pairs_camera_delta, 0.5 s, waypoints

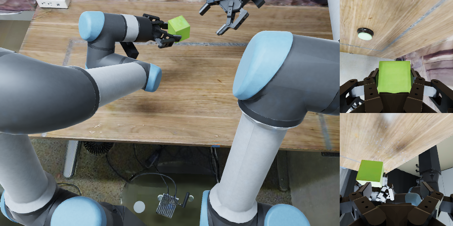R 125 -282 825, -68 61 40, 53 79 -32, 85. L 8 -268 874, 77 -13 63, -47 -79 40, 50. Camera 914, 0 -45 -89

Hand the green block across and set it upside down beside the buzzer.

R: position x=-46 y=-30 z=+52 rotation rx=-8.4 ry=-3.4 rz=+6.0 | L: position x=+0 y=+0 z=+0 rotation rx=+0.0 ry=-0.1 rz=+0.0 grip=-40
